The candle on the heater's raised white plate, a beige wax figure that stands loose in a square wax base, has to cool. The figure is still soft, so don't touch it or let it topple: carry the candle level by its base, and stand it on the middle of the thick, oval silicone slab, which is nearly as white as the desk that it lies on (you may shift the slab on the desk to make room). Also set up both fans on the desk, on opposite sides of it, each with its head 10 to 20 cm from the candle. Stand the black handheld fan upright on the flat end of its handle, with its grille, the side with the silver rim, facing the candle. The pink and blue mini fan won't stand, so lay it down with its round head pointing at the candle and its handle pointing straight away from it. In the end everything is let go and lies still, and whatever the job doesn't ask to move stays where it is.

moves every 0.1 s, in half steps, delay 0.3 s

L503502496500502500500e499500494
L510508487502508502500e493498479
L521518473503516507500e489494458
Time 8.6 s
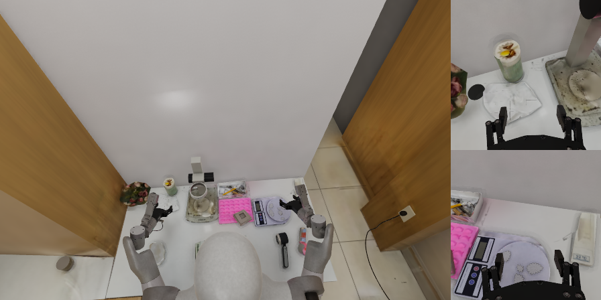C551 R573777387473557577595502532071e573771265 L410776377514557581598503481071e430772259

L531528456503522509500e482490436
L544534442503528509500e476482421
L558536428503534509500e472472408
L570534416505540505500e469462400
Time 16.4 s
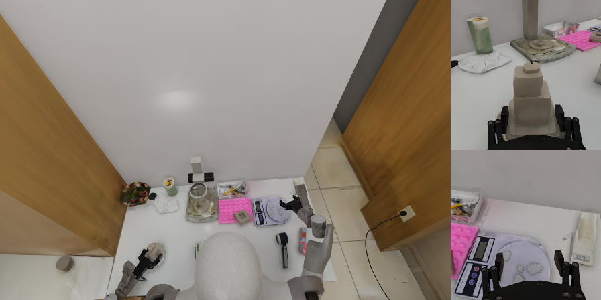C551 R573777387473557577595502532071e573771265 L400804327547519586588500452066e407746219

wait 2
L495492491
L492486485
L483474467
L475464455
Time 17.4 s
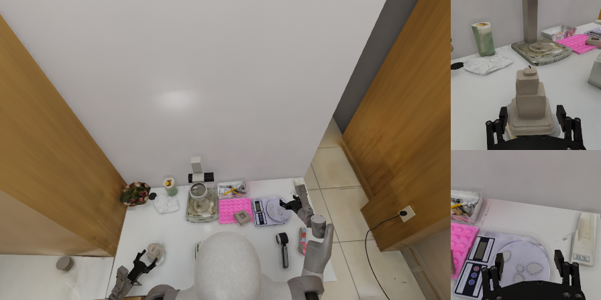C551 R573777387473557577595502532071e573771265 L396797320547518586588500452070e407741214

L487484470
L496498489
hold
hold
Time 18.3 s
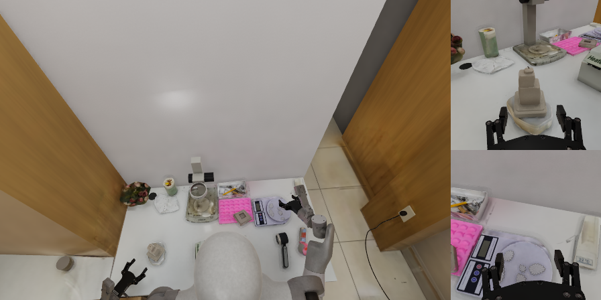C551 R571776386468557576592501539071e576770265 L390789309547519586588500452070e405730209

R503520456501448482500
R503520454501446480500e603436490
R505520456501446480500e604426496
R508528451500444476500
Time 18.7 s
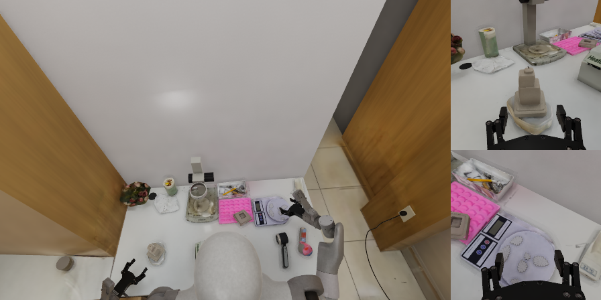C551 R570779379451559564575491566071e589765262 L390789309547519586588500452070e405730209

R504524452500444478500
R499518455501444480500e565434527
R500514460503444480500e566424531
R507520457502444478500
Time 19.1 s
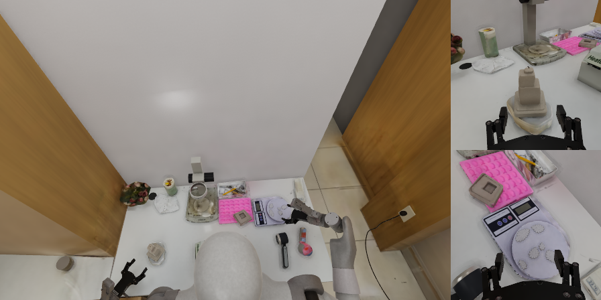C551 R569783369438566542541482590071e606753262 L390789309547519586588500452070e405730209

R503518456501444480500
R503514458501444480500e549406548
R505514456502442478500e542404551
R509512459503442478500
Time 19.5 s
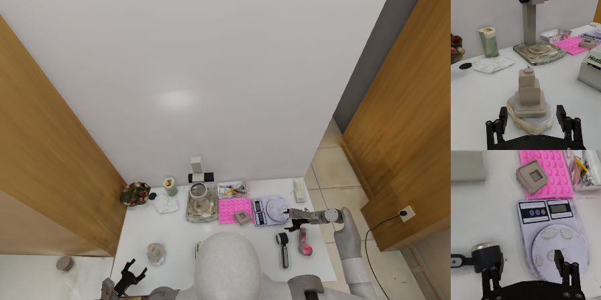C551 R567786359434574516498477597071e617739268 L390789309547519586588500452070e405730209

R506508464505444481500
R503506468505444481500
R503504468507444481500
R503500470509442481500
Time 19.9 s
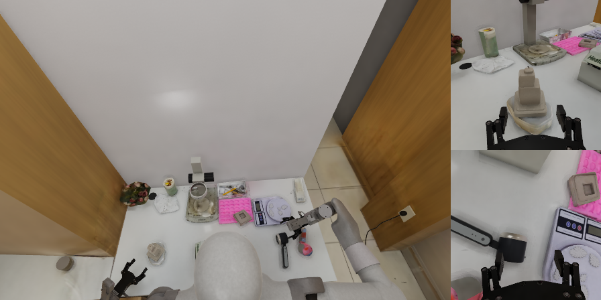C551 R567791349443582490455480587071e624724278 L390789309547519586588500452070e405730209

R500500472507442481500
R498498475507442483500
R496498477509442483500
R493498479508448485500
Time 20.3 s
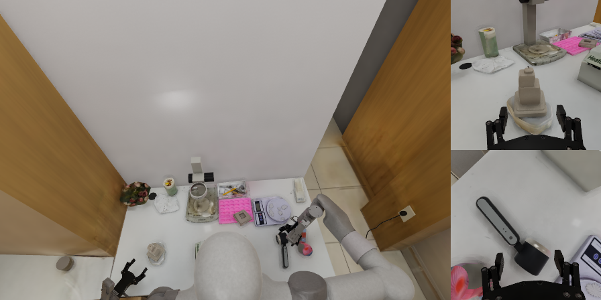C551 R567795338463588471422487561071e624714288 L390789309547519586588500452070e405730209

R493500479506454489500
R493502481504460490500
R493504481504464490500
R496502489503480494500
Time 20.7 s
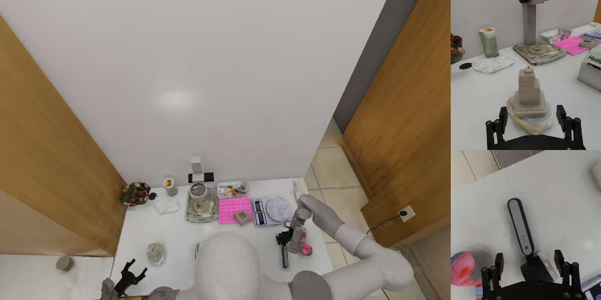C551 R567796331486592464404496527071e622707296 L390789309547519586588500452070e405730209

R496498497500494498500
hold
hold
hold
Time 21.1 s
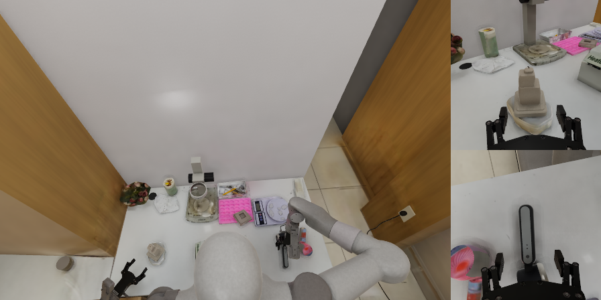C551 R567797328497593464400500509071e621705300 L390789309547519586588500452070e405730209

hold
R500514500500500500493
R500528498500500500493
R503542494500500500488
R503550494498500500492e489500520
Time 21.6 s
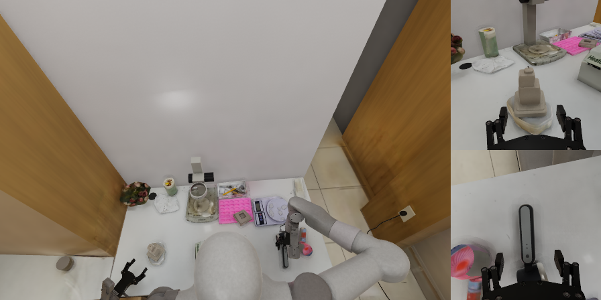C551 R566797328497593464400500508070e620705301 L390789309547519586588500452070e405730209

R501548494498500500489e488496524
R502538502500498498493
R500526502500500500491
R500522498500500500494
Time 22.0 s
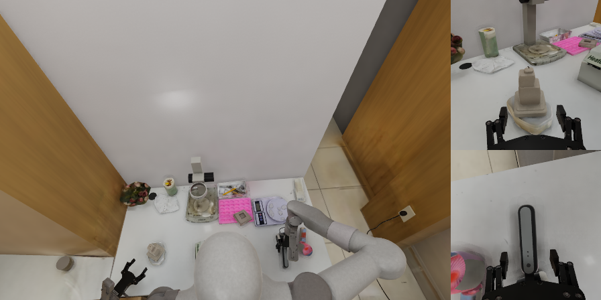C551 R567806328497593464400500509058e619706303 L390789309547519586588500452070e405730209

R502512498500500500460
R501506496498500500460
R500502498500500500471
R500502498500500500483
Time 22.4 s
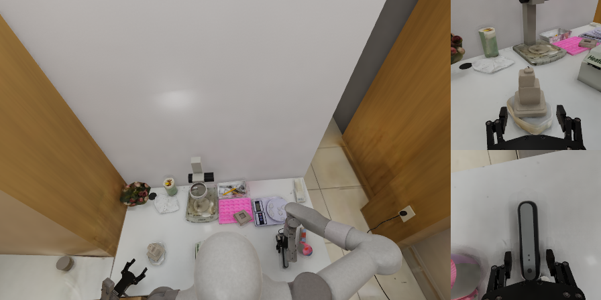C551 R567811328497594465400500508043e618706305 L390789309547519586588500452070e405730209

R500502498500500500483e497492504
R500502498500500500483e497492506
hold
hold
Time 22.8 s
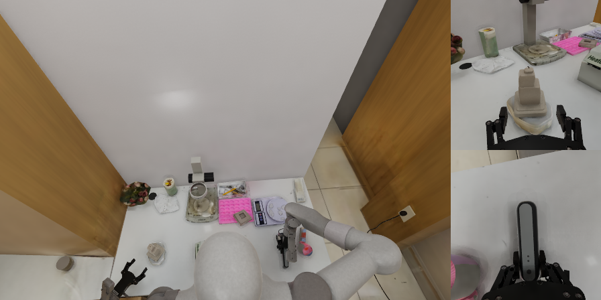C551 R567811328497593464400500508026e618706306 L390789309547519586588500452070e405730209

hold
hold
R500490498
R500478498
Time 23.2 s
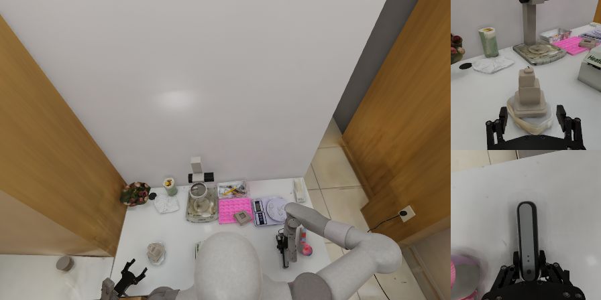C551 R567811328497593465400500509026e617705306 L390789309547519586588500452070e405730209

R493464505504498503490
R488458512505496505490 Le483480503
R474448526512490512490 L512482500500506502500e475462502
R462440536520486515490e508470487 L525468498495514503500
R445434550527480521490e508470487 L528450502497518504500
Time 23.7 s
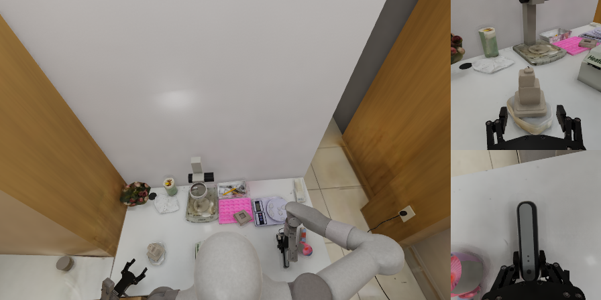C551 R566806328497594465400500507026e618704305 L390789309547519586588500452070e404729209

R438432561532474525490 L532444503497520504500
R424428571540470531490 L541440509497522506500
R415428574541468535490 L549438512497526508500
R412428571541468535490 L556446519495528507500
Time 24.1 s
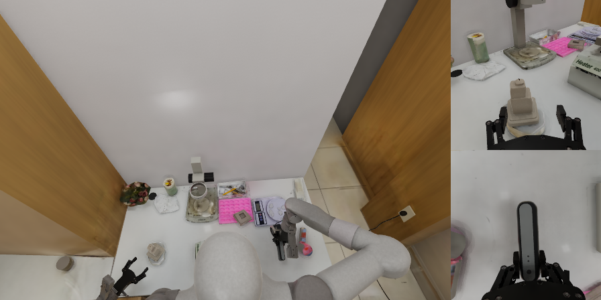C551 R557795336489597478401488494026e620700303 L395782309555522581583501444070e400722208

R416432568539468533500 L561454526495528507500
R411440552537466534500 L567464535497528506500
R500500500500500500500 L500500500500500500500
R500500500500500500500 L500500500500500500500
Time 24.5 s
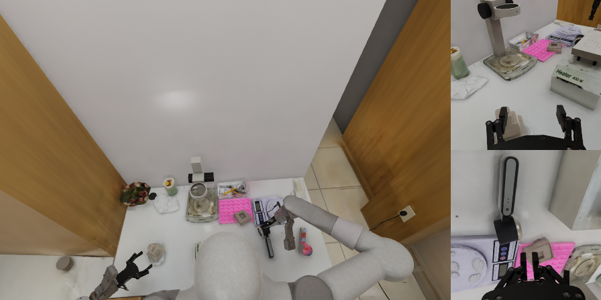C551 R542782350471596500409472469008e620699301 L403772311565527571573502432070e397715209

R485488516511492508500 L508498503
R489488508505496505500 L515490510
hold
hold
